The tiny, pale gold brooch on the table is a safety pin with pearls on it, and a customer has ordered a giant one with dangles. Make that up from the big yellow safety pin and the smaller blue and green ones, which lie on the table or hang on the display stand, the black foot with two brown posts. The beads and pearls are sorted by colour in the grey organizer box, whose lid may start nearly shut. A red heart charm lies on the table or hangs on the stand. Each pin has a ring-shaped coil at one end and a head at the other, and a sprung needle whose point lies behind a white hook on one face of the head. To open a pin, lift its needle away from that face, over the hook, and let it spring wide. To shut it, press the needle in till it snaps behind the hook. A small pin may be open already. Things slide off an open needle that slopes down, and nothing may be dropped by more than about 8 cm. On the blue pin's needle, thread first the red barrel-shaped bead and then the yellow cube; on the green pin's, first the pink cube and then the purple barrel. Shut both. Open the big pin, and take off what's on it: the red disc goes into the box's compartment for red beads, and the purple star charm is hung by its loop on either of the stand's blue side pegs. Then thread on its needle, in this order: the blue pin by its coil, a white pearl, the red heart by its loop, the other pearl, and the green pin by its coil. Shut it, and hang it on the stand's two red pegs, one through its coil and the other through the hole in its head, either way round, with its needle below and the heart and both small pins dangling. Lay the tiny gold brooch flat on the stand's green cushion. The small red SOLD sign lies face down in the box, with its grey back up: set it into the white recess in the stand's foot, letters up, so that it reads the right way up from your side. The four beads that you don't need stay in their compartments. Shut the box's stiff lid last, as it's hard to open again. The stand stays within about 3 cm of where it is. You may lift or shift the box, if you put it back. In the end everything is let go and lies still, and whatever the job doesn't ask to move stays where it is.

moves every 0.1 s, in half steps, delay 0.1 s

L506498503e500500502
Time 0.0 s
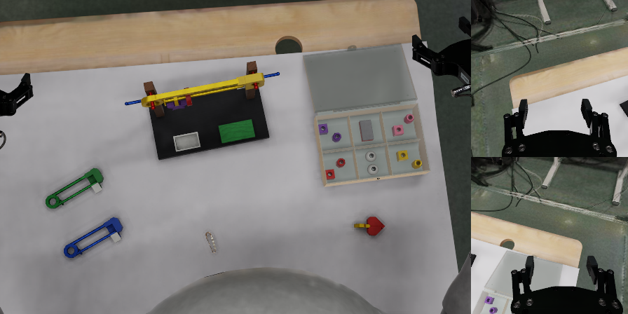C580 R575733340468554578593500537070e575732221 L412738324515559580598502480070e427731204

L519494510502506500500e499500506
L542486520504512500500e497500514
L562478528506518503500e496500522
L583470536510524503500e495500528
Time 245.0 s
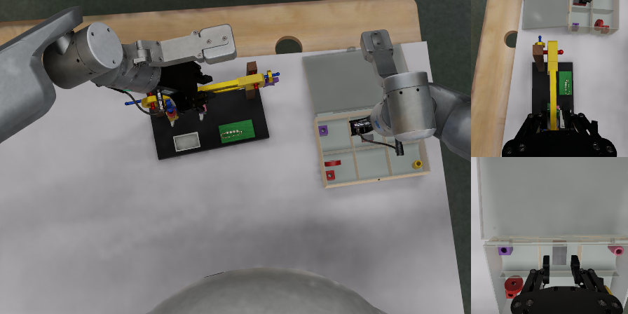C580 R557781313499599512599499514028e616683262 L489744321555583510520499402019e401660262

R498516498 L486478503
R498512498 L490482503
R498510498 L492486501
R500510498 L496492502
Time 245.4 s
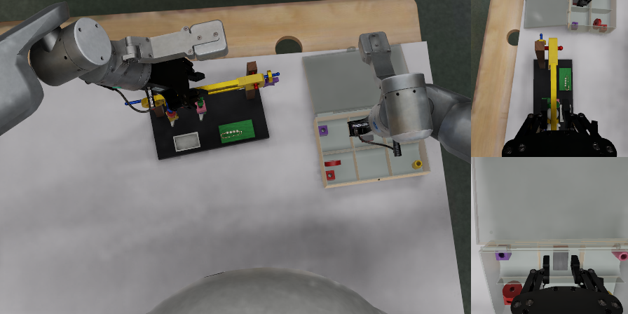C580 R557783313499599512599499514028e615684263 L487740320555583510520499402019e399658261

R500512498 L498496502
R500514500
R500514498
R500510498500500502494
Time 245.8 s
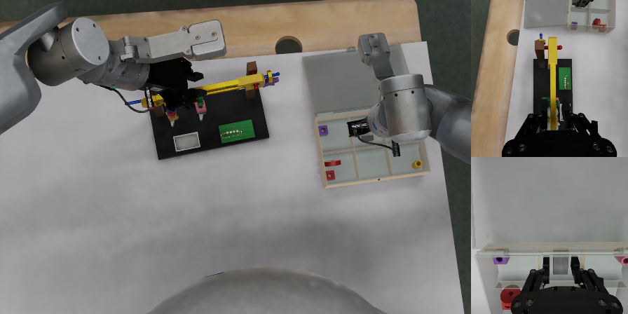C580 R557785314499599512599499514028e615685263 L486740320555583510520499402019e398658260

R500508498500500502494
R502504498500500500474
R502502498500500500477
R500502498500500500482
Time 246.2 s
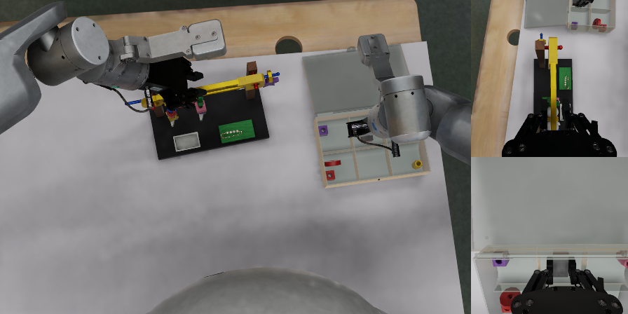C580 R557786314498599512599500514019e615685263 L486740320555583510520499402019e398658260

R502502498500500500482
R502502496500500500482
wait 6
R501472494 L505494494500504496528
R501442490 L507490487503506490528
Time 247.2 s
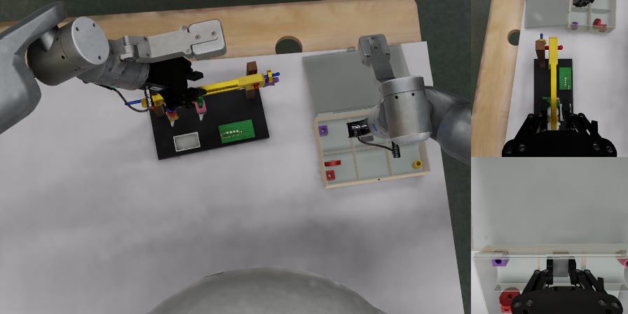C580 R557785313499599512599500514019e615685263 L487740320555583510520499402023e398658260

R498434500 L505490486503506490519
R492432499503500506490 L504492484501506488500
R485430490503500510490 L508490481501508486500
R489442493503500510490 L506494482501506490500
